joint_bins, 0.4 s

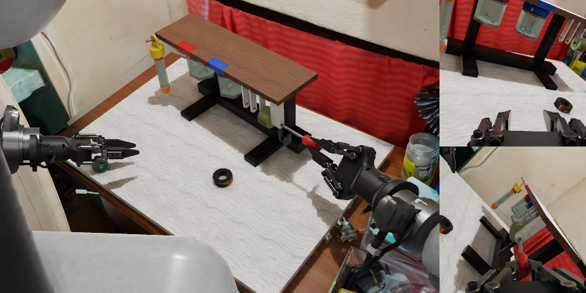R joints 46 -16 -110 124 9 16 6, 456 -223 159, 79 59 -16, 46 -40 79, 15. L joints 150 25 -89 -92 -91 0 37, 510 130 91, 33 -88 -34, -81 -45 38, 45. Camera -123 -199 736, 69 16 -70, 12 -99 -12

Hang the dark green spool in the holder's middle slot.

128 128 128 128 128 128 128 0 118 99 130 122 187 116 124 126
